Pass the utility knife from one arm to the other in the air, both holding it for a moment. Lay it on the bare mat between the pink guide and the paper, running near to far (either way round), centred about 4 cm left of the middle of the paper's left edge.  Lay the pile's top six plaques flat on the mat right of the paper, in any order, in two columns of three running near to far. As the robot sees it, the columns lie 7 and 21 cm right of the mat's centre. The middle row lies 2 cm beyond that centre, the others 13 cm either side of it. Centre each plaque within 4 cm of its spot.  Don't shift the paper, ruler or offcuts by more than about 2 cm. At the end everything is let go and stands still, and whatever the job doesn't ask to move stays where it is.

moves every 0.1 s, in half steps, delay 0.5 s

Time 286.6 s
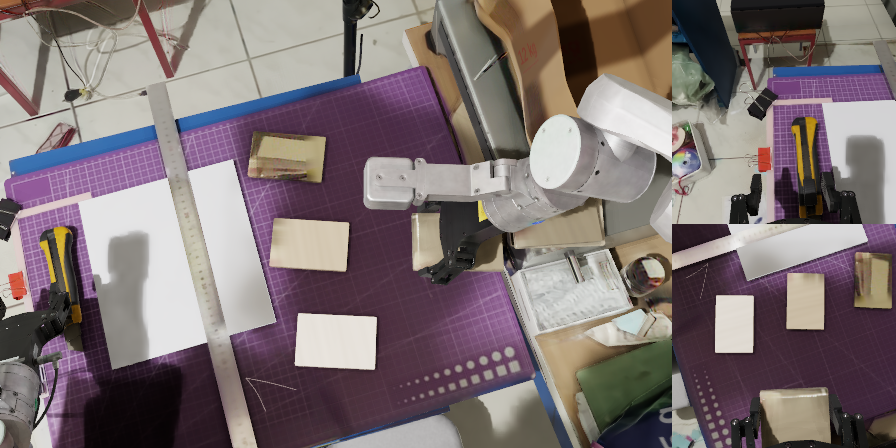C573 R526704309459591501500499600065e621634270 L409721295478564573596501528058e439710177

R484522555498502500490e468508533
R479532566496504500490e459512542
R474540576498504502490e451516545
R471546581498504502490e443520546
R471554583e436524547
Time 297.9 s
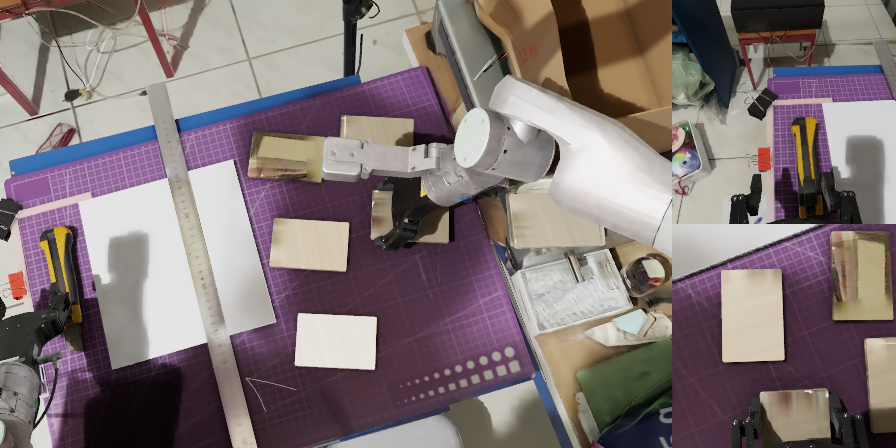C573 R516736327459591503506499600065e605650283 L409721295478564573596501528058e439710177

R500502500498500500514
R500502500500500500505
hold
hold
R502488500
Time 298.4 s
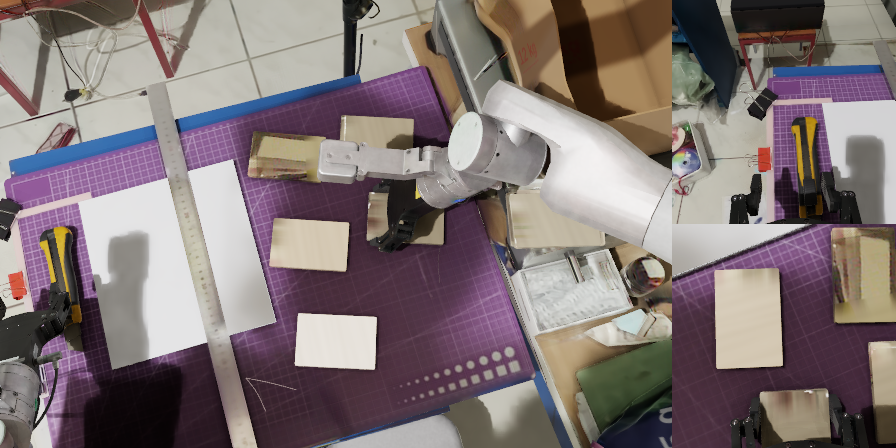C573 R515738327459591503506499600065e604652283 L409721295478564573596501528058e439710177

R502476500
R500478504
R500486504
R500494502
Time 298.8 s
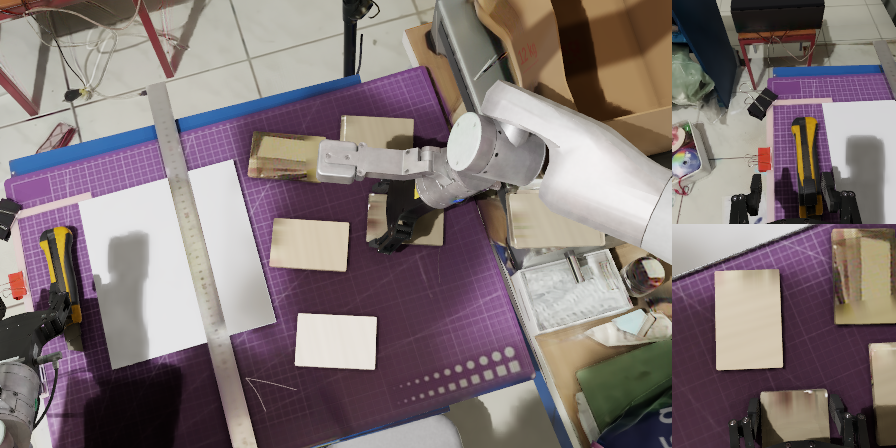C573 R515738327459591503506499600068e604652284 L409721295478564573596501528058e439710177

R500496502
R500496504
R500496504
hold
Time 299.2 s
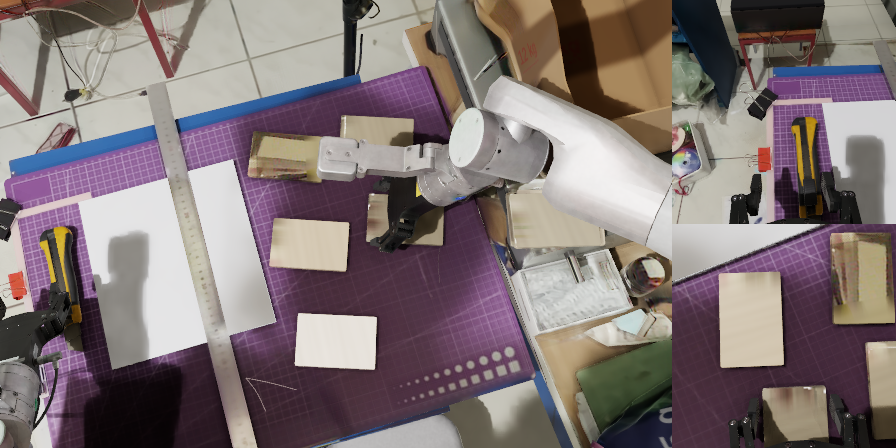C573 R515735327459591503506500600069e605651283 L409721295478564573596501528058e439710177

hold
hold
hold
R509484495e511494495
R534444480498498500500e539478476
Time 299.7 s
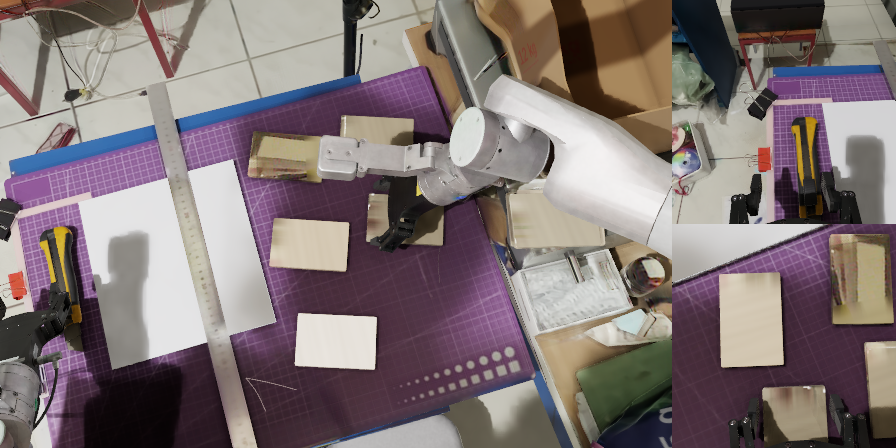C573 R515735327459591503506500600069e605650283 L409721295478564573596501528058e439710177

R561398458498494502500e572460452
R581368444502492502500e590450427
R588368435504494500500e590452413
R575392436504496498500e574462416
R551432455e547478441
R522472482e519492472
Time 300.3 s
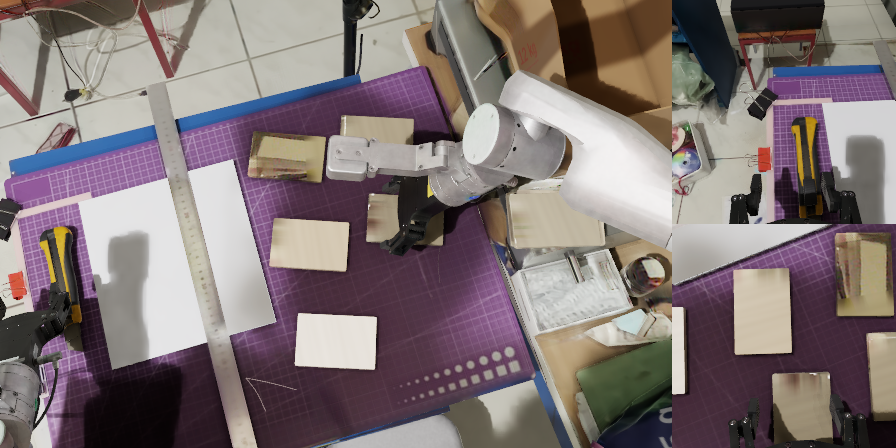C573 R520728323459591500505502600069e610648280 L409721295478564573596501528058e439710177

R506494497
hold
hold
hold
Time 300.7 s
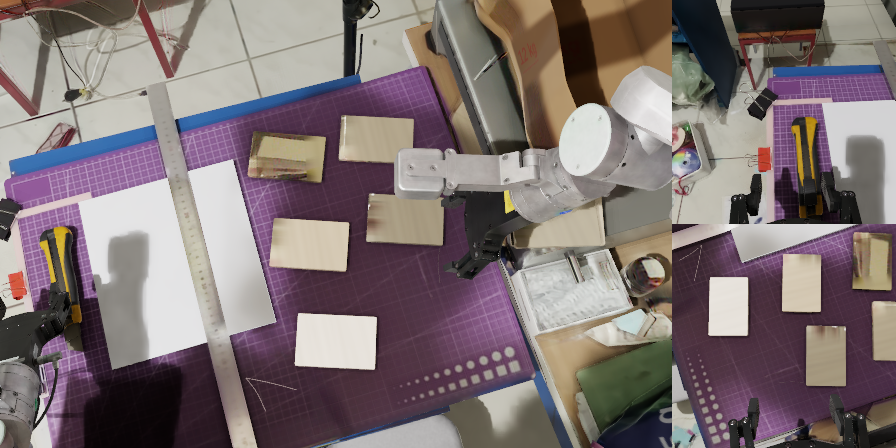C573 R535705311459591499500501600069e625640266 L409721295478564573596501528058e439710177

R507504507502498500500e502502496
R530510523502498502500e507506487
R562522539500498504500e515510475
R592532544498498502500e517512470
R599536533498500496500e517510470
R572530518496500496500e510506479
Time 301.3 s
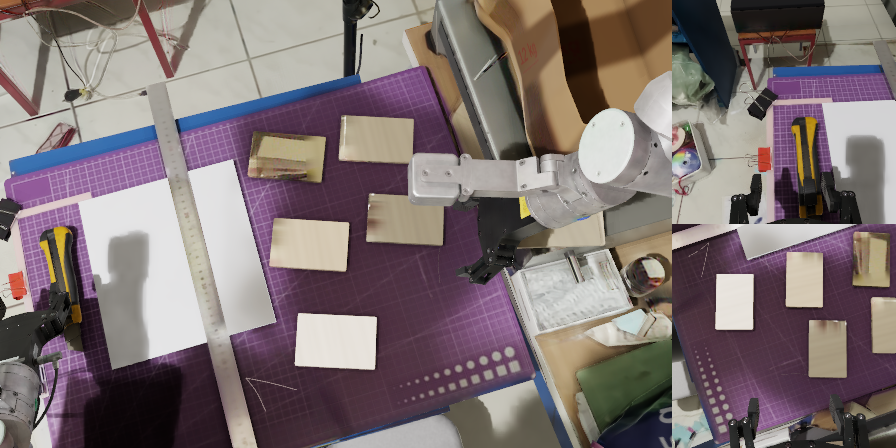C573 R537702310459591500500500600069e627639263 L409721295478564573596501528058e439710177

R532516503e505502492
R508506501
hold
hold
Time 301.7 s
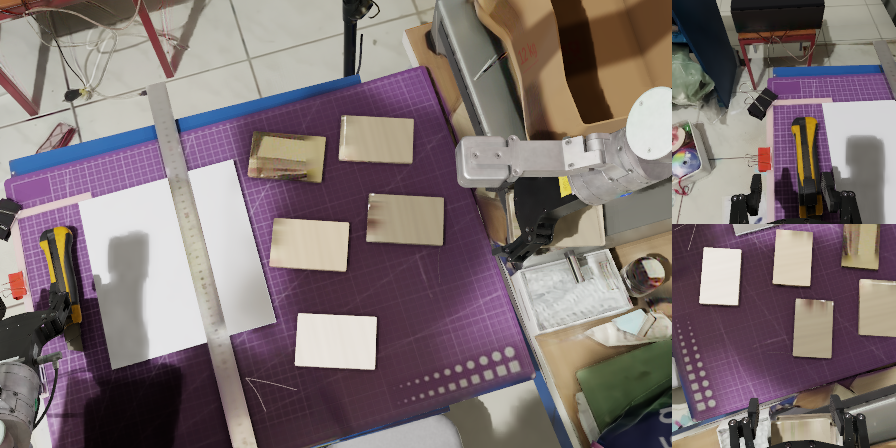C573 R549706317458591500496498600069e629640259 L409721295478564573596501528058e439710177

hold
R502510498e500500498
R502524500e500504500
R500526500e500504500
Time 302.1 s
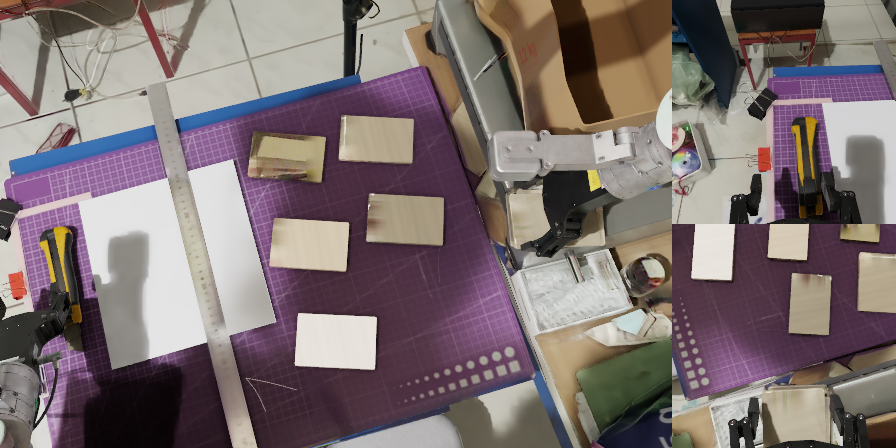C573 R556709318459591498496500600069e630641257 L409721295478564573596501528058e439710177

R498518498e500504500
R496506498
hold
hold
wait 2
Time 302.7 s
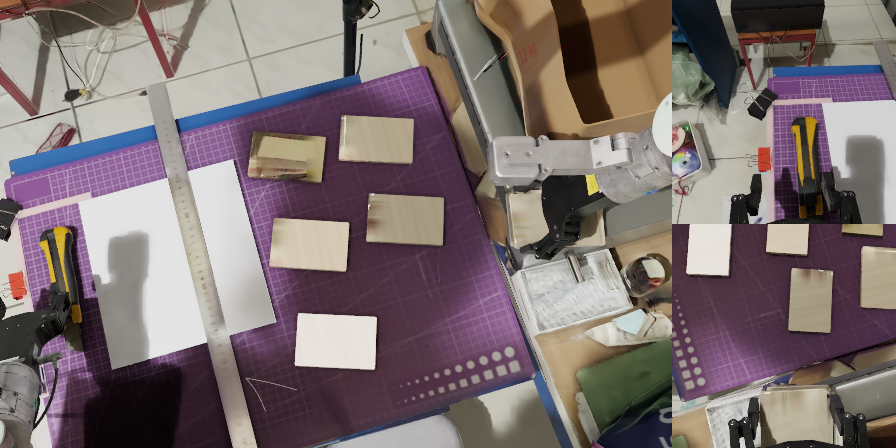C573 R556712318459591498496500600069e630641257 L409721295478564573596501528058e439710177

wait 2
R500500500500502500484
R500500500500502500484
R500500498500500500488
R500500498500500500488
R502488498500500500488
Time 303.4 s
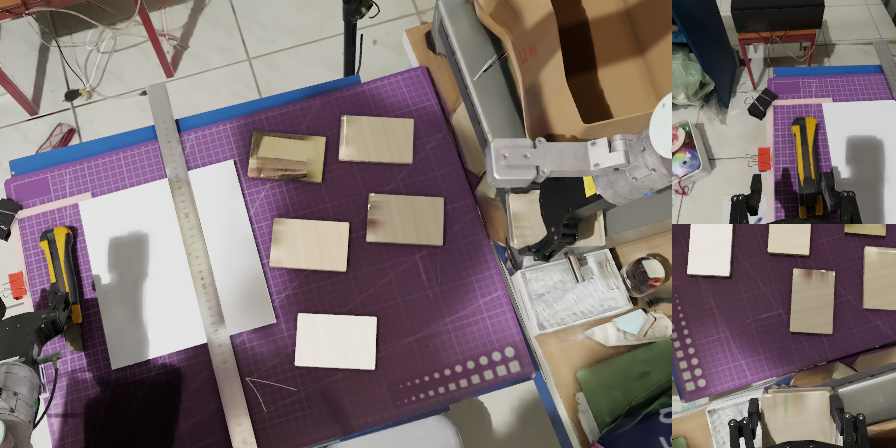C573 R556713318459591498496500600069e630642257 L409721295478564573596501528058e439710177

R502476500
R500478504
R500488504
R502496502
hold
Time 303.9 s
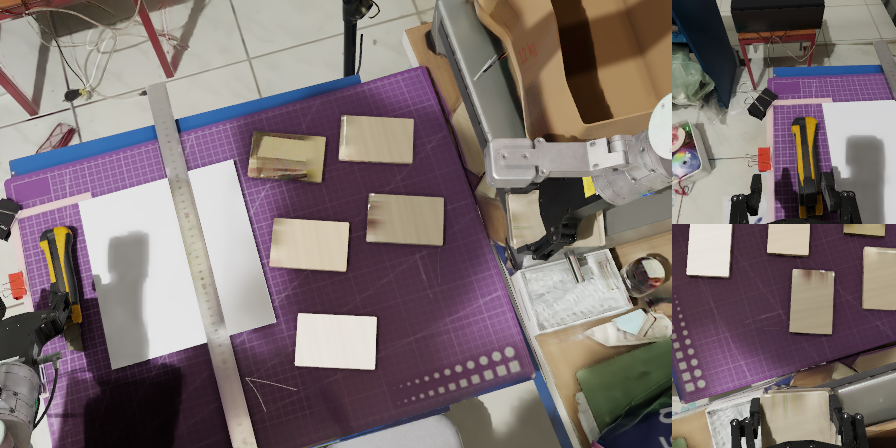C573 R556713318459591498496500600065e630642257 L409721295478564573596501528058e439710177

hold
hold
hold
hold
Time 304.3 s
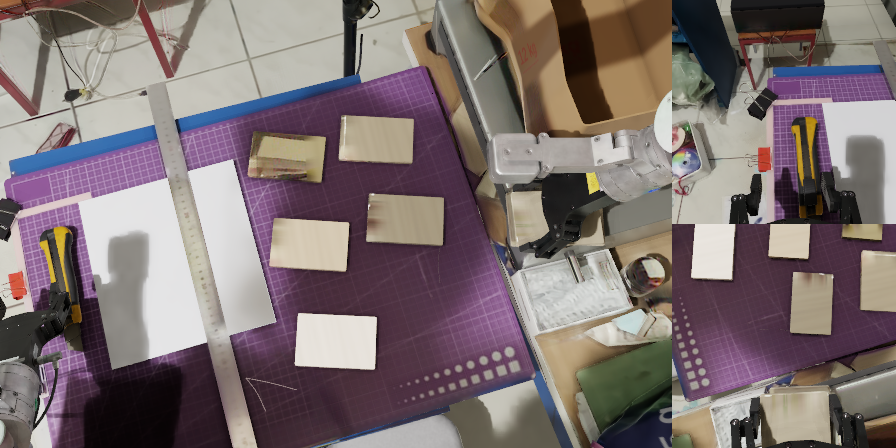C573 R556710318459591498496500600065e630641257 L409721295478564573596501528058e439710177

hold
R488498499e500500502
R458492497503502506490e495500510
R417488489503502512490e490500519
R390484476500504514490e483498528
R377482462501504512490e478496536
R383484447501502508490e476492540
R399490435498500502490e474486539
R421496427499498494490e471482541
R446502428499496488490e472480537
